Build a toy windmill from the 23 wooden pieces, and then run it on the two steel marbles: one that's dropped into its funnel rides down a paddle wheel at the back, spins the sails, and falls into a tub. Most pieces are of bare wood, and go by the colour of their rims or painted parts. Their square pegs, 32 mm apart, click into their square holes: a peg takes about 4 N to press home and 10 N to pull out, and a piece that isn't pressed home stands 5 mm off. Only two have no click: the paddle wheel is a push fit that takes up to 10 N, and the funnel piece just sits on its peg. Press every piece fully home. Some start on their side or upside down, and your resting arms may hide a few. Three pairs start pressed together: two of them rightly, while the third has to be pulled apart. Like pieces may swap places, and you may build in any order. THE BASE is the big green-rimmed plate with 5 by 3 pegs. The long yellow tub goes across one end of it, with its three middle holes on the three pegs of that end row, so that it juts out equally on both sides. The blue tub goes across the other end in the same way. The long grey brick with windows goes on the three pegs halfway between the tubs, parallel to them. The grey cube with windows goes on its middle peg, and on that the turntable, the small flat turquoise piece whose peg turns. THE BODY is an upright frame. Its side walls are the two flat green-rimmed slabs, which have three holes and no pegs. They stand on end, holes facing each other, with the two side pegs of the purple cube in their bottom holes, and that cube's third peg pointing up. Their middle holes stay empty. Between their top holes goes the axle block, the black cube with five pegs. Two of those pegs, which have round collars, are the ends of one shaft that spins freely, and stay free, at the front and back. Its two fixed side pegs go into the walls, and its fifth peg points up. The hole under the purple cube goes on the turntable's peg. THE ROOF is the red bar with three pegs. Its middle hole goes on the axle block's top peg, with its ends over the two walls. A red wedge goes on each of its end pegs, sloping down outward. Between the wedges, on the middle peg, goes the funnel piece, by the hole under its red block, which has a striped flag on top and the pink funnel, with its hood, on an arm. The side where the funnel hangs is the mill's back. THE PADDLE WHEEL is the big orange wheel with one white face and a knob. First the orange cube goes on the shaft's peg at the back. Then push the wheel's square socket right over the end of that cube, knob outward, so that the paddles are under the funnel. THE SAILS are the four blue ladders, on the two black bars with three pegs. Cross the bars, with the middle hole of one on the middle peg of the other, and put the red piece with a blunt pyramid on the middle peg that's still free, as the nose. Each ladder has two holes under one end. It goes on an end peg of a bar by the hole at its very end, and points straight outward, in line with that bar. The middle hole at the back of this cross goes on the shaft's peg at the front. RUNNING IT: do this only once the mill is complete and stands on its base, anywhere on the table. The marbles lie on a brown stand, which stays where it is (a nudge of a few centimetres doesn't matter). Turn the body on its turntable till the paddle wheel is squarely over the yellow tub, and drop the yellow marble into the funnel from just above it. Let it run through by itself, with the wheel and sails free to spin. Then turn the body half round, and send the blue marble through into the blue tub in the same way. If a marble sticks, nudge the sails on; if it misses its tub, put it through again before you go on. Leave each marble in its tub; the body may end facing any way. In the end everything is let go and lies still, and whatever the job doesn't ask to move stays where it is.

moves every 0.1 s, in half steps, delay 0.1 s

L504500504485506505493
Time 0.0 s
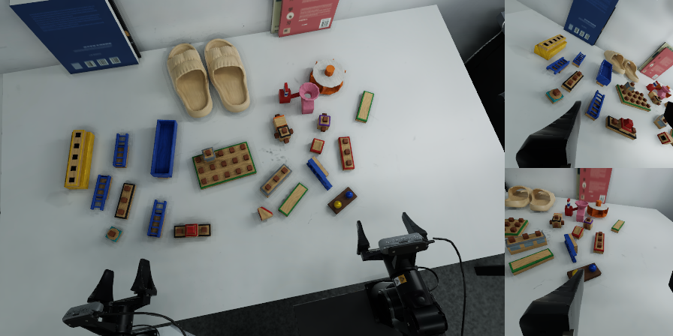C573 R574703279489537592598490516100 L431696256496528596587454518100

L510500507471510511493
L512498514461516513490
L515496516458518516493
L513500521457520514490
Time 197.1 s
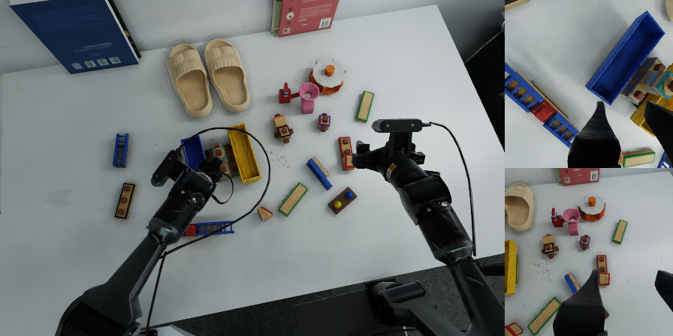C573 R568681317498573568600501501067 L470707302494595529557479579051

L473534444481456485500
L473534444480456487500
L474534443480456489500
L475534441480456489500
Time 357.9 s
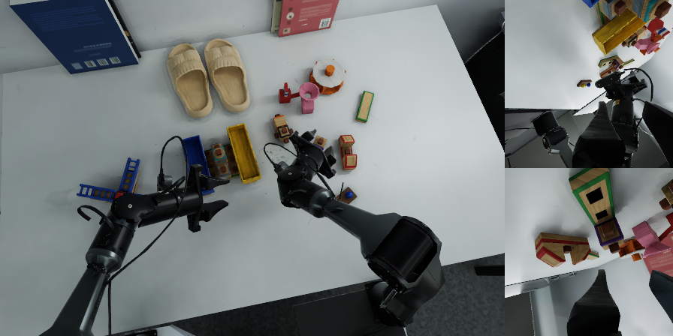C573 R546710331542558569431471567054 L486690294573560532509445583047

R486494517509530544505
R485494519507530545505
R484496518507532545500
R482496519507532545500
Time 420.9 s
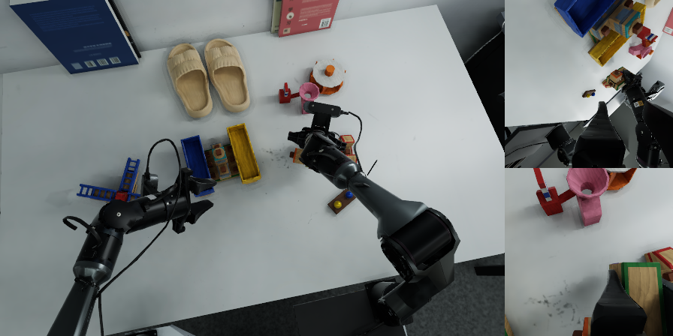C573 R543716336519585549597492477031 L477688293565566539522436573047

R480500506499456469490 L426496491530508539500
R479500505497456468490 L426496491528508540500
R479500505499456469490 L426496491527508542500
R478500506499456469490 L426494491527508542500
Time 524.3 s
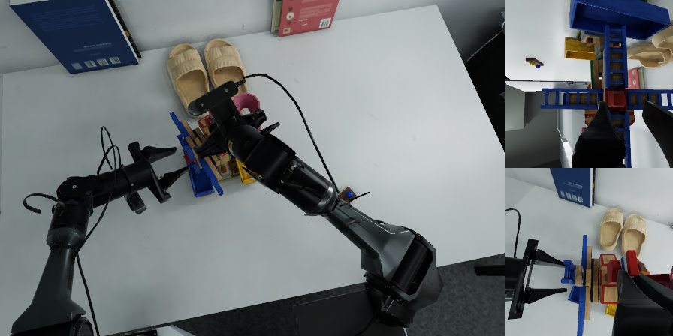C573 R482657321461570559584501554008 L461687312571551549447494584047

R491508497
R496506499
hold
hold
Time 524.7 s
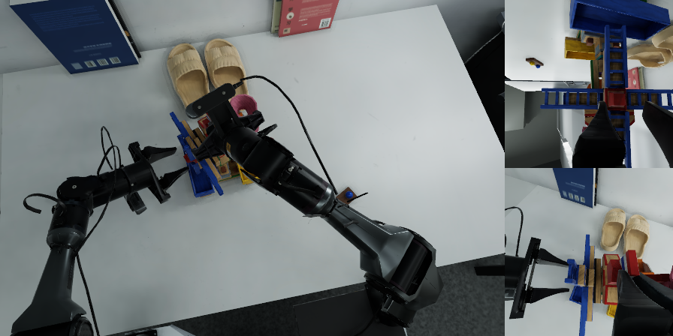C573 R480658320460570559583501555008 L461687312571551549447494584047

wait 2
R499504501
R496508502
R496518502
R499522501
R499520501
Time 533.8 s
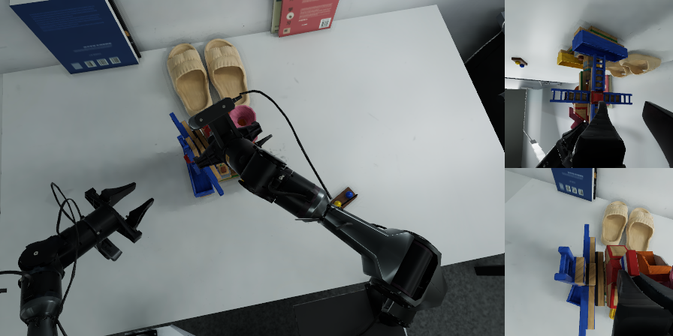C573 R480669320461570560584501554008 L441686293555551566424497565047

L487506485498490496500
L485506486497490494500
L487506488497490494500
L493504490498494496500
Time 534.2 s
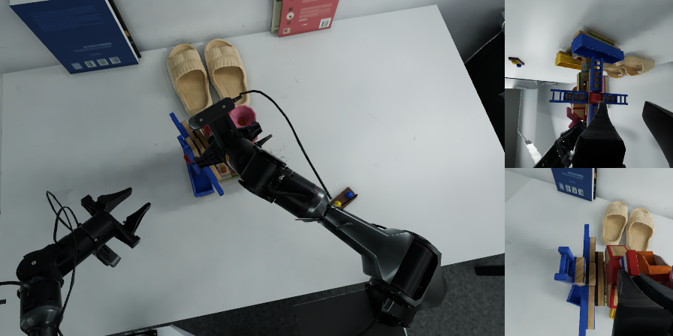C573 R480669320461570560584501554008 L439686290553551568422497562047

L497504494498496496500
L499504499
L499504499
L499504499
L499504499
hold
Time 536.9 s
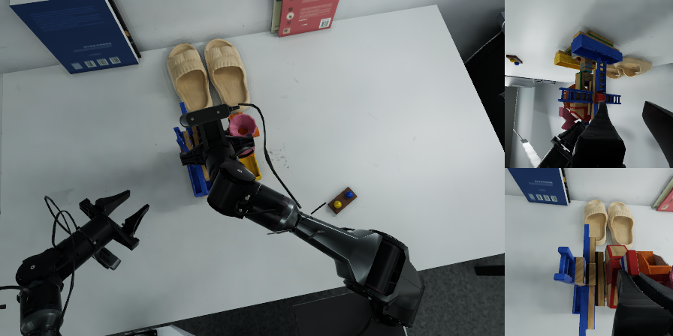C573 R479669320481570569596500527010 L438687289552550569420499560047

R500500500500500500511
R494490503
R494488500
R496488502
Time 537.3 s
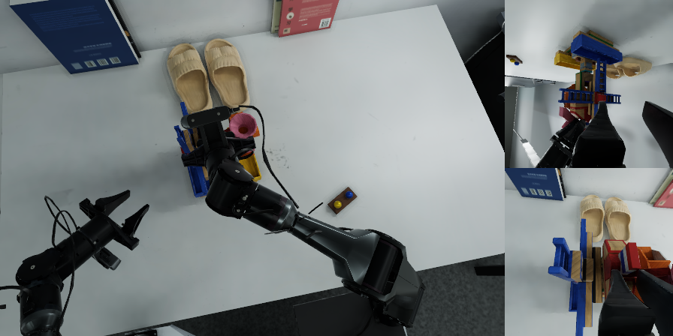C573 R480671319484572568597498525023 L438687289552550569420499560047

R496464493503498506500
R498440482504498507500
R490424485506498514500
R486422492506500517500
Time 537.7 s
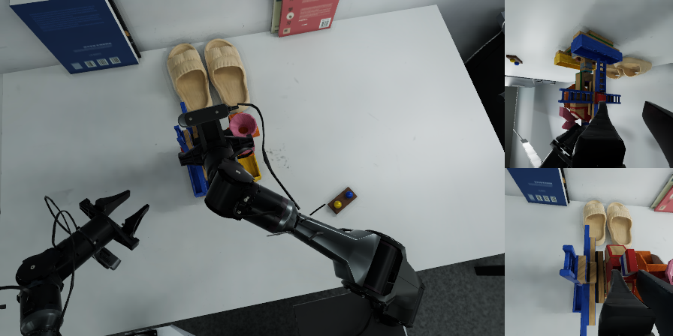C573 R479667319482570569597499526023 L438687289552550569420499560047

R490444496505500513500
R497476497
R500504497
R501510499
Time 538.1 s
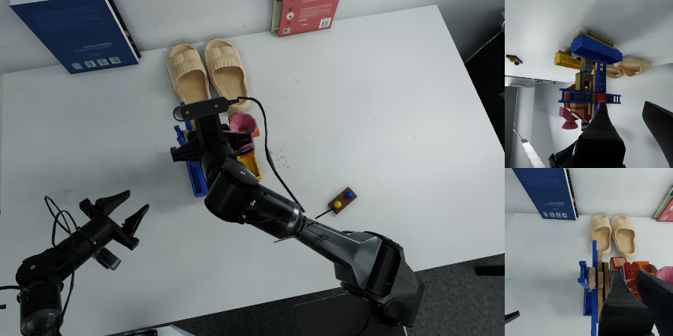C573 R477656318475565572596507527023 L438687289552550569420499560047

R501508499
R501508499
R501506499
hold
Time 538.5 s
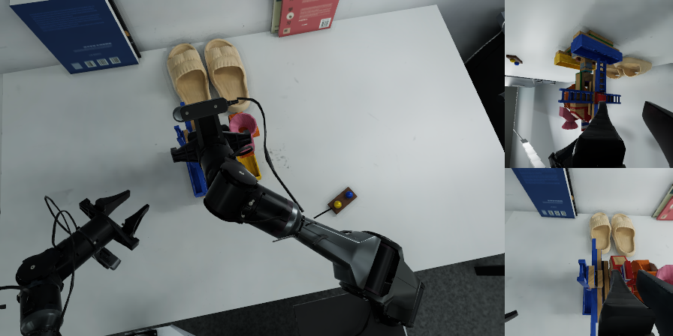C573 R477657318476566571596506527023 L438687289552550569420499560047

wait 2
R514466526505500510500
R526432554509498519500
R549434562509496519508
R569446558508496515508
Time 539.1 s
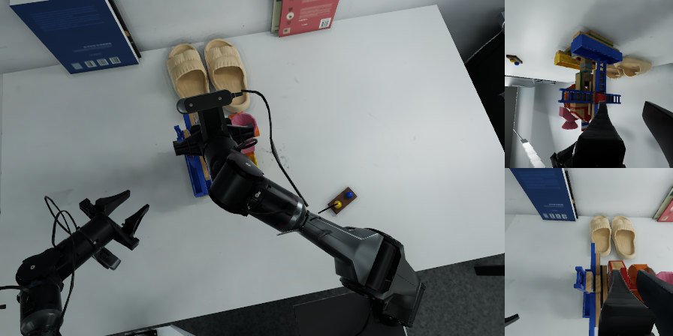C573 R478655320474566571596508527023 L438687289552550569420499560047

R564464540506496508500
R566488526503496503500
R570506519499498499500
R570512516
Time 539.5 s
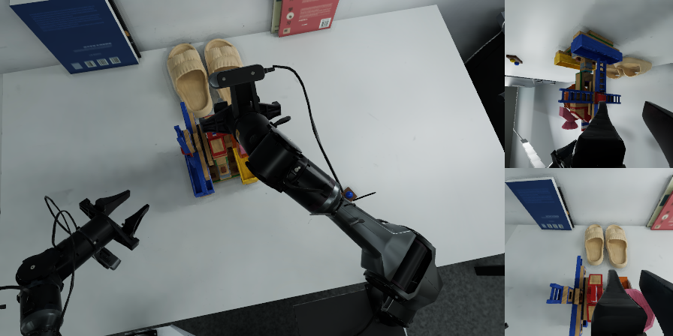C573 R490649329470563572595512529031 L438687289552550569420499560047

R571522509496500499506
R571530500494498497506
R569534496493498496500
R566540491493500496500
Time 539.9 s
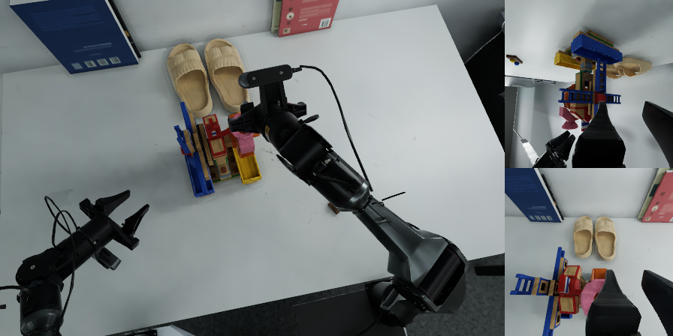C573 R502655330472568568595511528036 L438687289552550569420499560047

R565544486493500496500
R563546485493502496500
R563548482491502495500
R562550481490502496500
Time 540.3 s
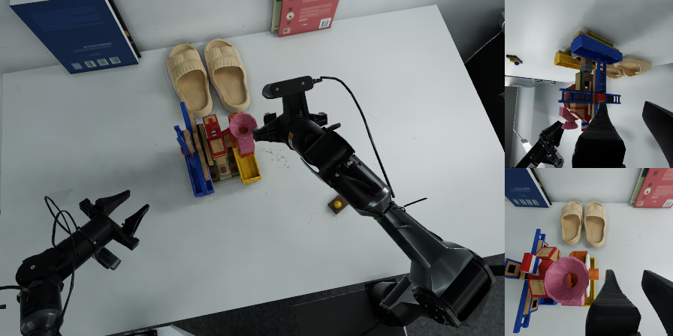C573 R513664327476573564596508527036 L438687289552550569420499560047

R559552478491502497500
R556554475491502497506
R554554474491502497506
R553554473491502497500
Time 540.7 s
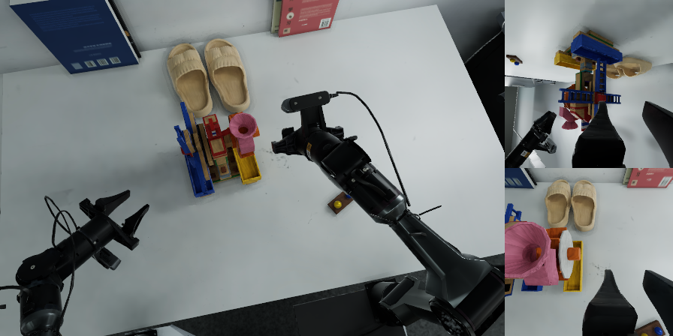C573 R522673323480578559597506525039 L438687289552550569420499560047

R553554470491504497500
R551556469490504499500
R551556469489504498500
R547556467489504498500
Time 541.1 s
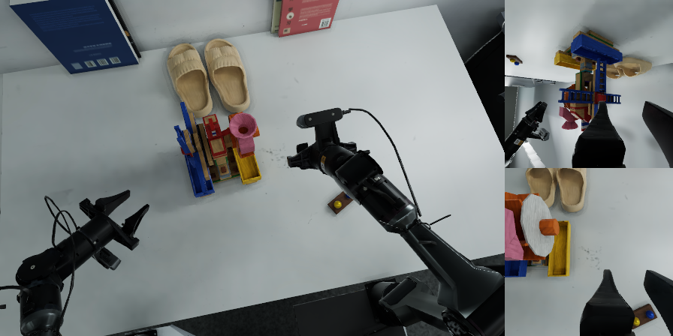C573 R533684316484584552597504523041 L438687289552550569420499560047

R547558464489504498500
R545558463490504499500
R544558462489504498500
R542558460489504498500
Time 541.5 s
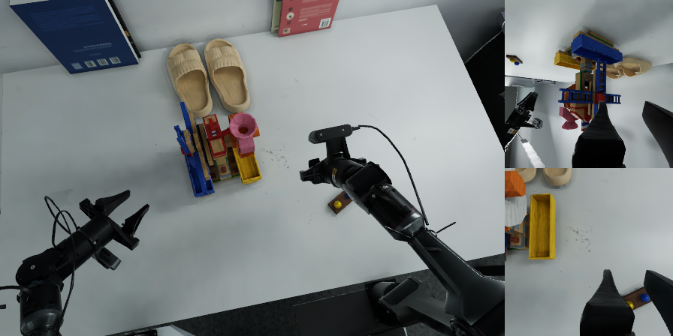C573 R540695310488588545598503521041 L438687289552550569420499560047

R542560460489506498500
R542560457489506498500
R541558456487506499500
R538554459487506499500
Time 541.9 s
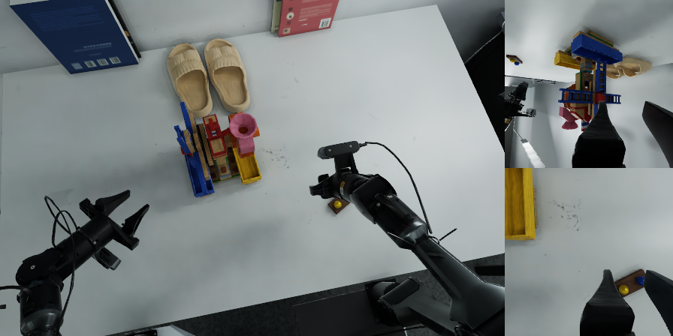C573 R548705302492592537598501518041 L438687289552550569420499560047

R527538471492504500500
R522530474494504500500
R519526477496504502500
R518526478494504500500
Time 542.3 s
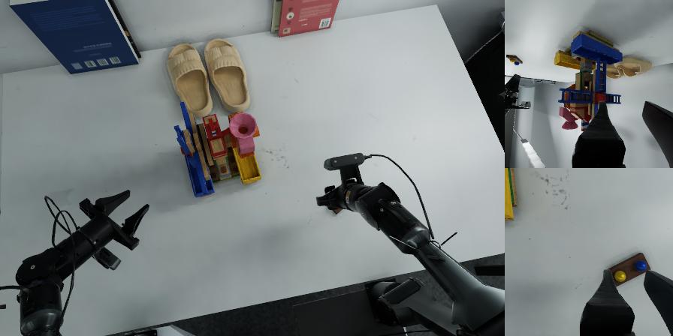C573 R552712296494595531599501516041 L438687289552550569420499560047

R515522481
R514518485497502500500
R512516487
R511514488499504501500
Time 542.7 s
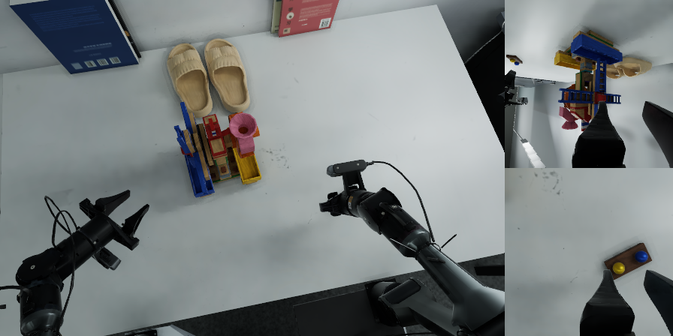C573 R555716293495596528599500516041 L438687289552550569420499560047

R510512490
R510512490499504501500
R508512491
R505508494
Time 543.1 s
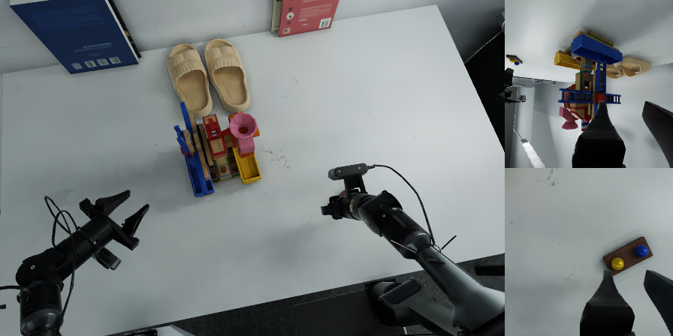C573 R556718291496597526599500515041 L438687289552550569420499560047

R504504498
hold
hold
hold
hold
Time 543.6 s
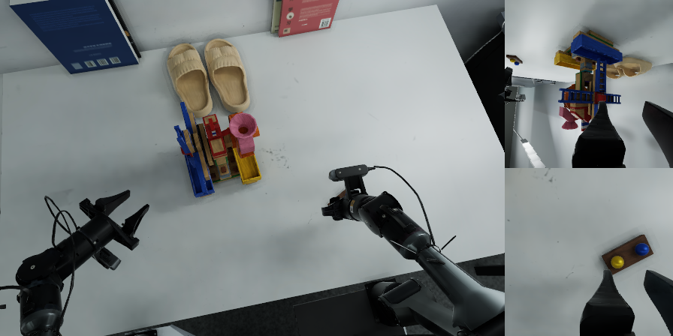C573 R556718290496597526599500515041 L438687289552550569420499560047

hold
hold
hold
hold
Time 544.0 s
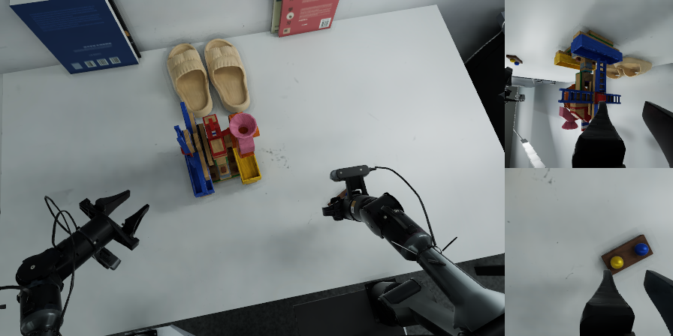C573 R557718290495596526599501514041 L438687289552550569420499560047

hold
R500522503
R499544507
R497554509
R497552509
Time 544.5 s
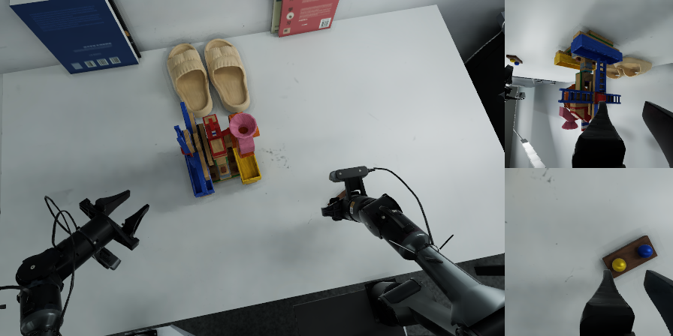C573 R556722291494596527599502514041 L438687289552550569420499560047

R500542508
R502536507
R502526504
R503516503
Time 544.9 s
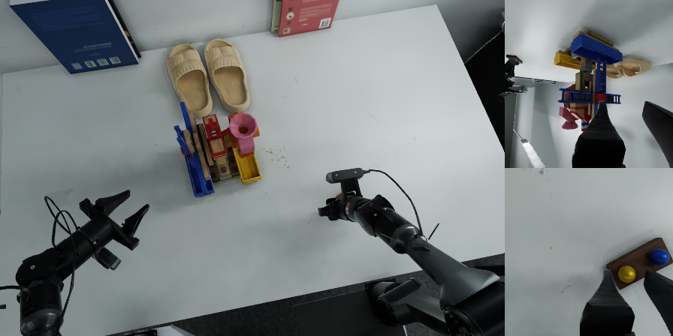C573 R556728292494596527599502514041 L438687289552550569420499560047

R504508501497500497466
R503508500497500497466
R503506500497500497481
R501506499497500497490
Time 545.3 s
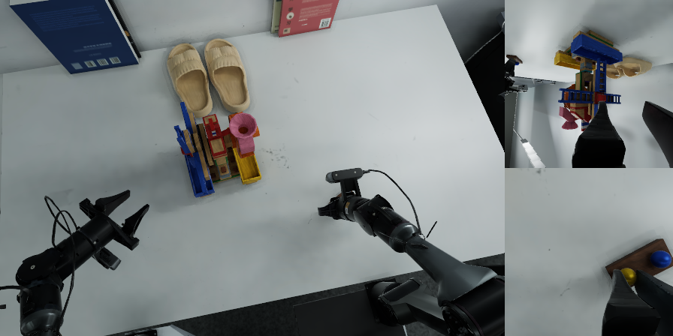C573 R556729292494596527599502513019 L438687289552550569420499560047

R501506499497498497490
R501506499497498497490
R501488499
R501468499
R501454499
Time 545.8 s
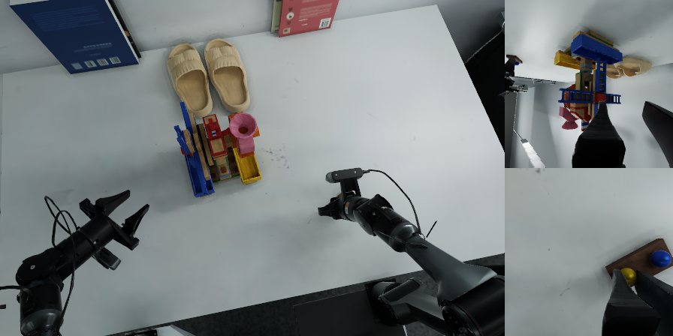C573 R556729292495596526599502513019 L438687289552550569420499560047

R499442501
R497454503
R497472500
R497484500
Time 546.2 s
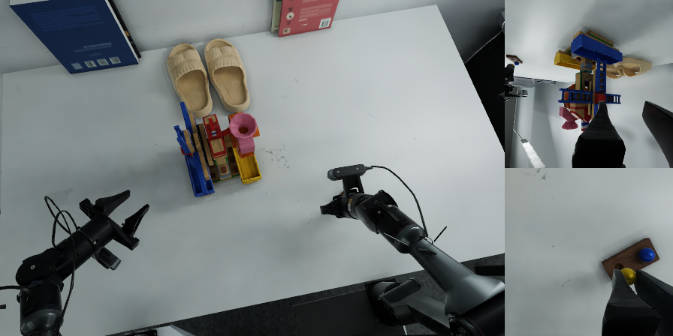C573 R557723292496597525599500514019 L438687289552550569420499560047

R497486503
R497488503
R496486504
R497490503
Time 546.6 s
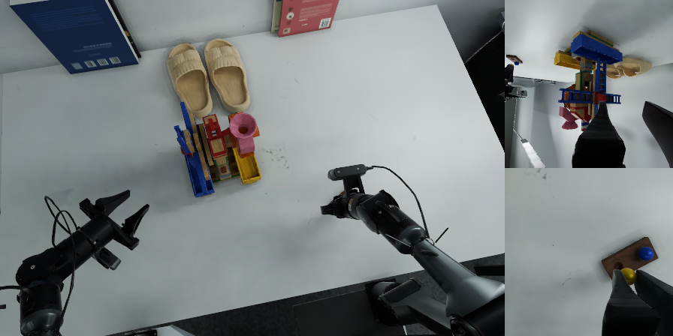C573 R557722292496597525599500514019 L438687289552550569420499560047

R497494503
hold
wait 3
R480468528509496503490
R457436555517492508490
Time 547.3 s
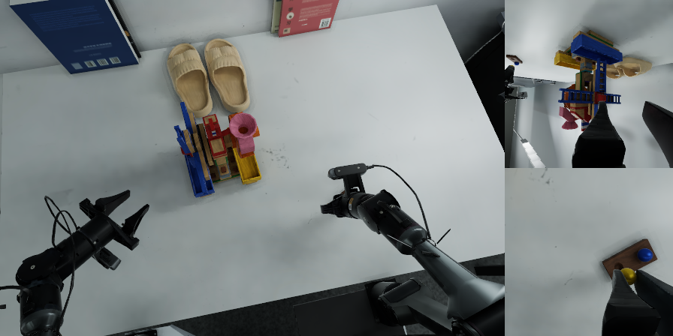C573 R556721293495596526599501514019 L438687289552550569420499560047

R440412573523488511490
R433404574524486509490
R430406569523486508490
R431408565519486506490
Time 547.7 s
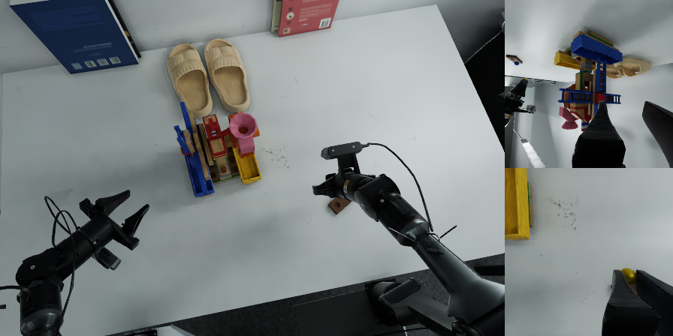C573 R547705305488591539598505520019 L438687289552550569420499560047

R430410560517486505490
R428410559517484505490
R424410552517484505490
R421408549517482505490
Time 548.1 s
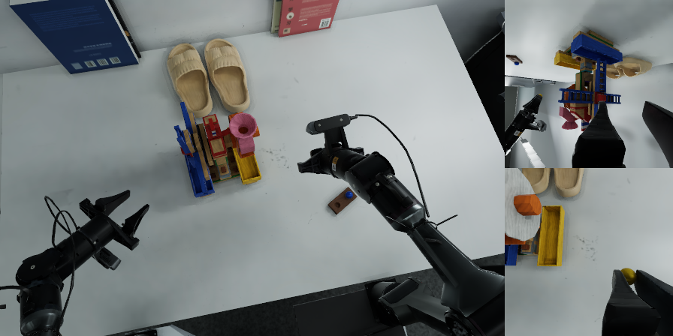C573 R535688316480585548596507527019 L438687289552550569420499560047

R418408544517482505490
R414408540517480505490
R409410533516480504490
R405412526516478504490
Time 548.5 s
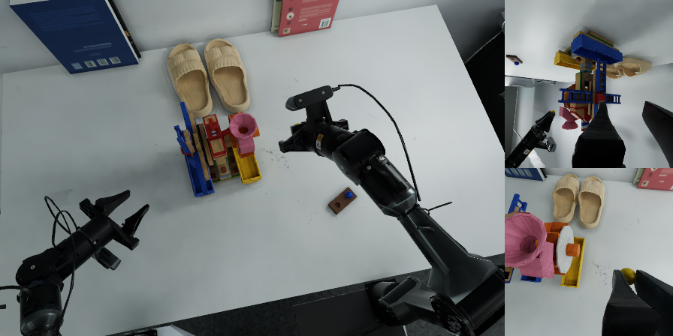C573 R522671325472578555592507538019 L438687289552550569420499560047

R400422511511476502490
R395432498510472498490
R407460482504474496490
R427484476501476493490
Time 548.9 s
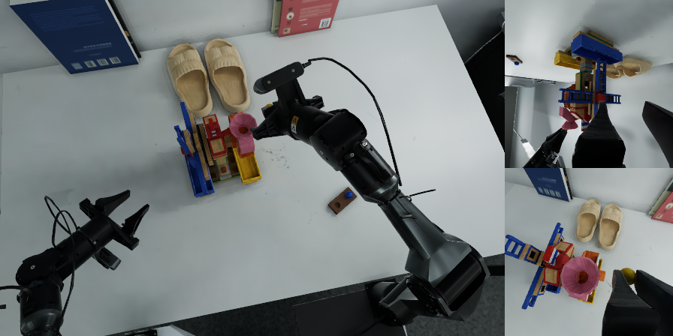C573 R506656327463573557586505550019 L438687289552550569420499560047

R445498474498482493490
R455502477498484493490
R468504487498490496490
R478514491498494496490
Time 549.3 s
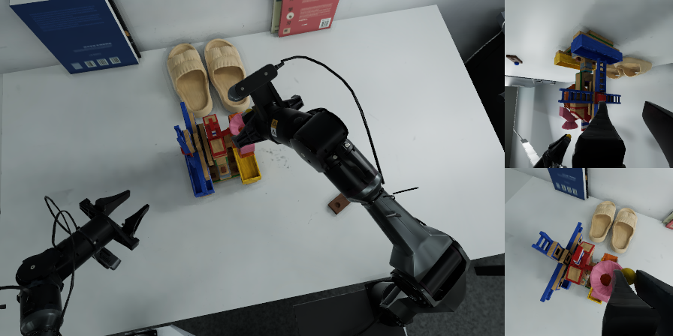C573 R498654323459574553581503558019 L438687289552550569420499560047

R484522493
R486526495500496497490
R486530495
R486524495501496499490
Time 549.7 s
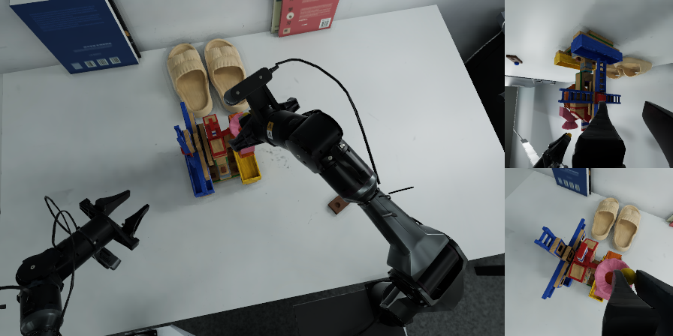C573 R497656322460576551580502560019 L438687289552550569420499560047

R486518495
R488512495
R490506496
R493500499
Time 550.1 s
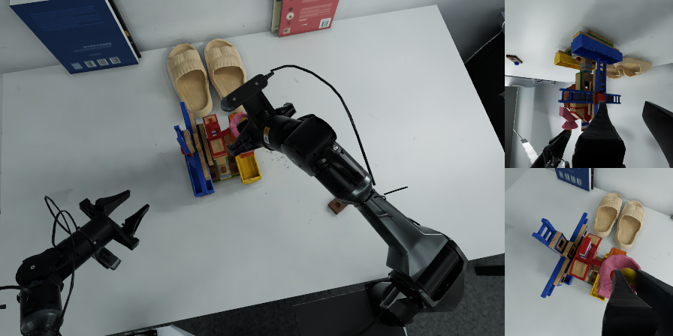C573 R496660321460577550579502561019 L438687289552550569420499560047

R494498500
R494498500
R494498500
R496500502
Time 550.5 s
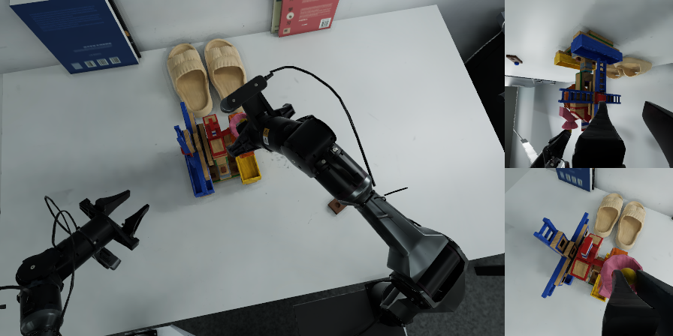C573 R495660321459576550579502562019 L438687289552550569420499560047

hold
hold
hold
hold
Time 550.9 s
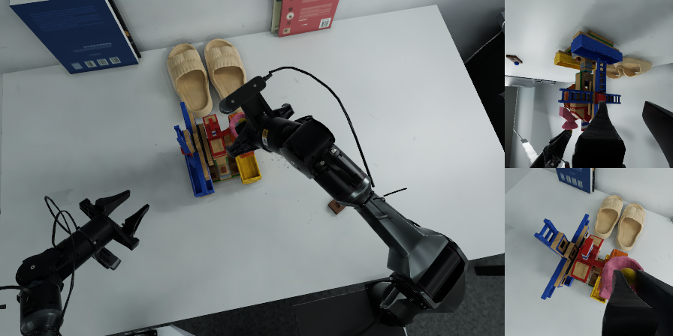C573 R495660321459576551579501562019 L438687289552550569420499560047

hold
R500500500499498499516
R500500500499498499516
R500500500499498499510
hold
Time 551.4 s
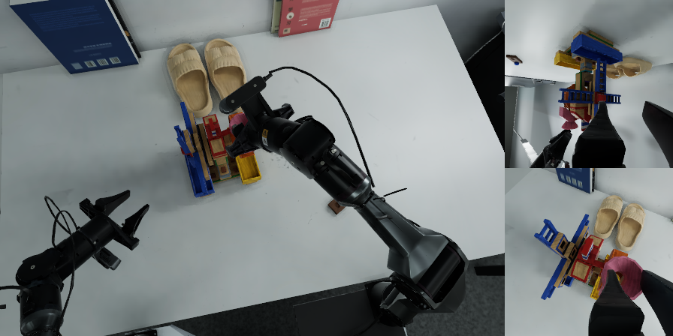C573 R495660321459576551579501562033 L438687289552550569420499560047

hold
R499502499
R499504499
R499506499
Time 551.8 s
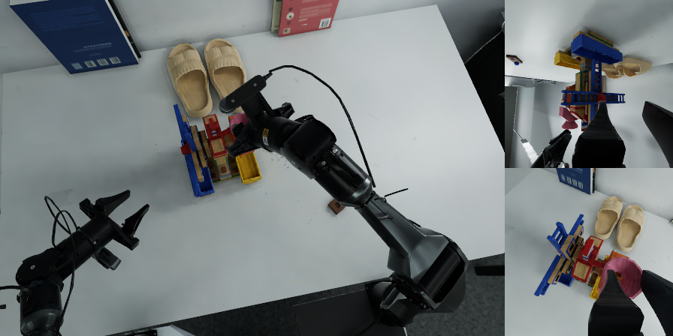C573 R495659321459575551578500562033 L438687289552550569420499560047

R522494488
R547482476
R554478474
R568486471
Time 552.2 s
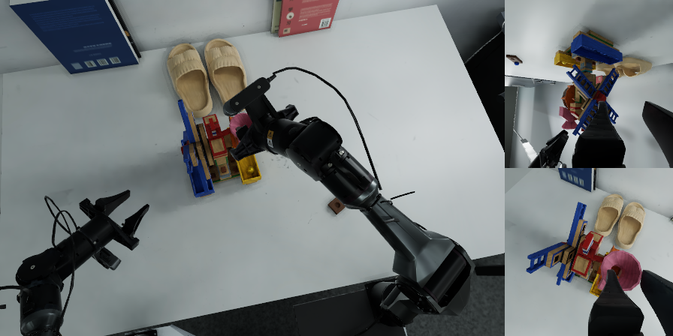C573 R496659319459576550578501563033 L438687289552550569420499560047

R575502469
R578514469
R574516468
R572520464
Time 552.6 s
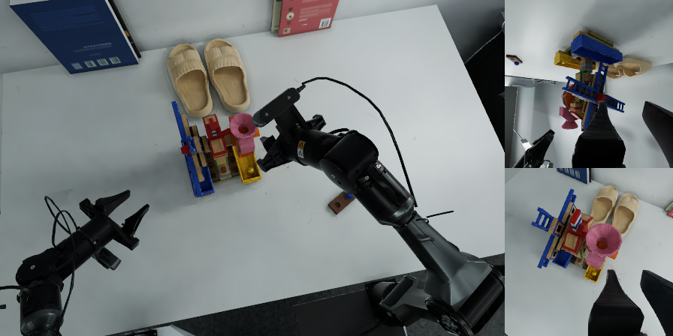C573 R510658313460577549578501563033 L438687289552550569420499560047

R568520465
R549512477
R539512482
R532514483
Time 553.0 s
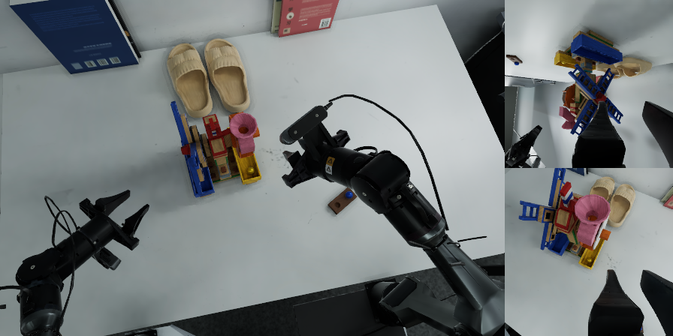C573 R520661307459577549578501563033 L438687289552550569420499560047

R531514482501502501500
R528512485
R524510489
R519508491
